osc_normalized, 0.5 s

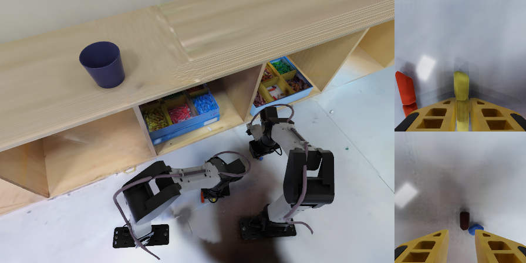R 286 -244 47, 9 4 -100, 31 -95 -1, 22. L 136 -45 14, 2 0 -100, 1 -100 0, 10. Camera -99 31 913, 50 -3 -86, -6 -100 0

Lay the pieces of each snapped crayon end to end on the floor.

[0.022, -0.008, -0.069, 0.005, 0.019, -0.028, 0.52, 0.000, 0.000, 0.000, 0.000, 0.000, 0.000, 1.00]
